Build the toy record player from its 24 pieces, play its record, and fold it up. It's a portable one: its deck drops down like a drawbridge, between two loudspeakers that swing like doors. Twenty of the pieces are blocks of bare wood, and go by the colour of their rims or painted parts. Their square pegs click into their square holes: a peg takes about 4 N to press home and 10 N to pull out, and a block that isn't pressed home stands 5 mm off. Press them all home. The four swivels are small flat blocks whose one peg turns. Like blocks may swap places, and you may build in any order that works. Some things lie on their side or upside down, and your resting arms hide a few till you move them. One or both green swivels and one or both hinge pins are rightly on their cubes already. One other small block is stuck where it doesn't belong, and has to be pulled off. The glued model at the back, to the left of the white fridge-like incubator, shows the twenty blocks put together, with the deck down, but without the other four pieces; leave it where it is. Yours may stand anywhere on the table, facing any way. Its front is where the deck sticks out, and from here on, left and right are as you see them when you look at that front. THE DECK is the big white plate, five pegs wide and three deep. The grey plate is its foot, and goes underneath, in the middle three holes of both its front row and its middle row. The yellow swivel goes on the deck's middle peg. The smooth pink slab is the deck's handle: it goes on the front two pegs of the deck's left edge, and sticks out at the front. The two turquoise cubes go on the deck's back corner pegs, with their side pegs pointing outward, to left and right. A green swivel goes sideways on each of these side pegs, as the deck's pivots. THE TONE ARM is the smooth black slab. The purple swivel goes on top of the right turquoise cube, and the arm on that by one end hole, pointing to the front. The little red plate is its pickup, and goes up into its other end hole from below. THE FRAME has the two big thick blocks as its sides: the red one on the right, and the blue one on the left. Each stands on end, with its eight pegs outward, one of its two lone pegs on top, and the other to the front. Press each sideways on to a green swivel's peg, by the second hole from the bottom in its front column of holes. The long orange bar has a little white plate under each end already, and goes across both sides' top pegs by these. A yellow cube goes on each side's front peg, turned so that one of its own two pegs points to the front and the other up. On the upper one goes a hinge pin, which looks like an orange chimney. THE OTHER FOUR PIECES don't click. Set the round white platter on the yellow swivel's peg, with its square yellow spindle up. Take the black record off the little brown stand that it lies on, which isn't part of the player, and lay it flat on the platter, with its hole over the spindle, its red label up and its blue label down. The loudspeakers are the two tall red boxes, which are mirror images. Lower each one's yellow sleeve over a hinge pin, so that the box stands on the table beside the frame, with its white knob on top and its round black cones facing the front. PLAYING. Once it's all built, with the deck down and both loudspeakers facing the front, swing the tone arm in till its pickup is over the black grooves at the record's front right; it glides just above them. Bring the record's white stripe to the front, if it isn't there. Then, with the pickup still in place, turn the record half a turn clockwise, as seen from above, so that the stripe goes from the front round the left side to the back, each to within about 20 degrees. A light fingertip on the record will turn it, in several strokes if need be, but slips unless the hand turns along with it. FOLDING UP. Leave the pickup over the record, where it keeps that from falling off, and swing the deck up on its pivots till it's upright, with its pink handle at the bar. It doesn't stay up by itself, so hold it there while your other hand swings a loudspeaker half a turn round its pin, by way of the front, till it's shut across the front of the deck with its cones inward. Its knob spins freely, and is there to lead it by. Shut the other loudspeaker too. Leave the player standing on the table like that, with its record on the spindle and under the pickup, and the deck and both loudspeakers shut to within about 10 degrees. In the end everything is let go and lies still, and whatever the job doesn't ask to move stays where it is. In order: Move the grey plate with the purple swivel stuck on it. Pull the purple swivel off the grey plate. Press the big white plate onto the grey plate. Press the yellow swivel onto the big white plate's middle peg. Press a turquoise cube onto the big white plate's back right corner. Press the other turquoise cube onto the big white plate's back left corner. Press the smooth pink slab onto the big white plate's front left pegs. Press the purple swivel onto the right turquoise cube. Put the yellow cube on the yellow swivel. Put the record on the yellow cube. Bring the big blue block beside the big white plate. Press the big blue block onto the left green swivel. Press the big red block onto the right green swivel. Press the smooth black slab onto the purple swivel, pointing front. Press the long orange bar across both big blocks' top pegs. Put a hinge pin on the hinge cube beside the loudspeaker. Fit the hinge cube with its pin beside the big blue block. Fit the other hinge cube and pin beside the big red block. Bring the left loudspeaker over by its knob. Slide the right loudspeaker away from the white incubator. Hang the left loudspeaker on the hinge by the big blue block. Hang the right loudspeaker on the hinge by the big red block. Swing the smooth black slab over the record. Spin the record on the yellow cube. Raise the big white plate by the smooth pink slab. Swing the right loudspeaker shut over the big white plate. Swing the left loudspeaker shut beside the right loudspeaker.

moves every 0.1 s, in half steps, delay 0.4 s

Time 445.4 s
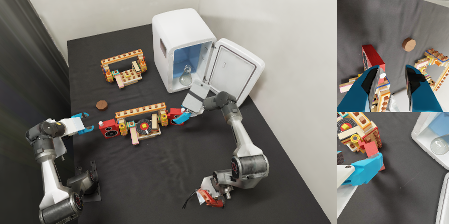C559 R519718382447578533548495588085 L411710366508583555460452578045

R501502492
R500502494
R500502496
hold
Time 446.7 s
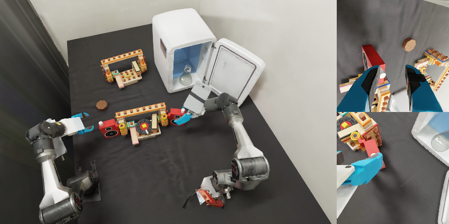C559 R521720381447578533552499585085 L411710366508583555460452578045

R508498531504510506500
R505498526504506501500
R504498523504506501500
R505498521504506501500
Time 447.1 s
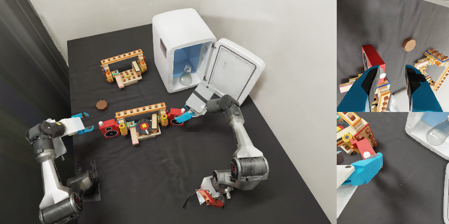C559 R522721385447575539560501580085 L411710366508583555460452578045

R505498521504504500500
R504500517
R502500511
R500498506
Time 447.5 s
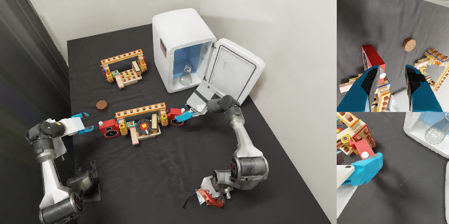C559 R522720386447575540561501580085 L411710366508583555460452578045

R499498504
hold
R499498502500500500460
R500498500500500500460
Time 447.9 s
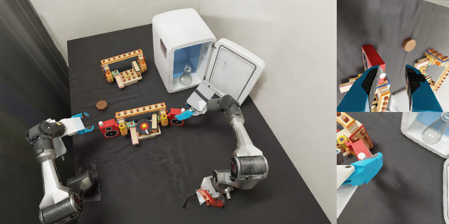C559 R523721388447574541562500579085 L411710366508583555460452578045

R500498500500500500460
R500496500500500500460
R500496500500500500460
R500498500500500500476
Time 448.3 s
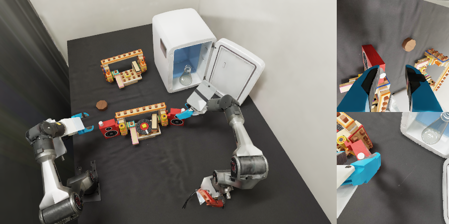C559 R523721388447574541562500578053 L411710366508583555460452578045

R499500497500500500484
R499500497500500500484
R499500497500500500484
hold
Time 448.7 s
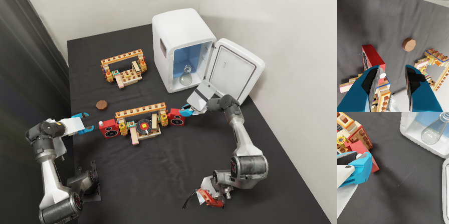C559 R523721389448574542562500578017 L411710366508583555460452578045

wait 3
R498498506
R496496511
R493496519
R491496524
R490496528
R487498529
R486496527
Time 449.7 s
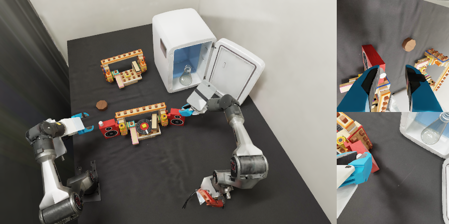C559 R523720389448574542562500578017 L411710366508583555460452578045

R487496523
R487498519
R488498515
R491498512
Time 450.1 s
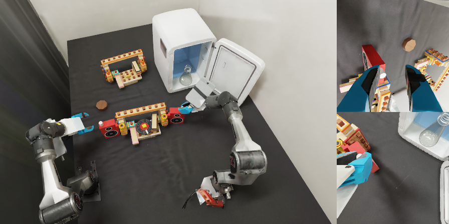C559 R521720393448575542562499578017 L411710366508583555460452578045

R493498508
R494498504
R494498504
R496498505
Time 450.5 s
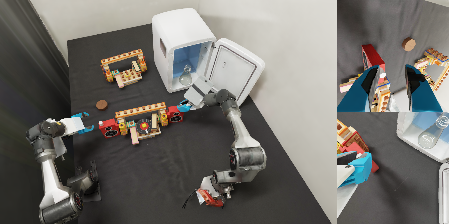C559 R520720395448574542562499578017 L411710366508583555460452578045

R496498505
R497498503
R497498503
hold
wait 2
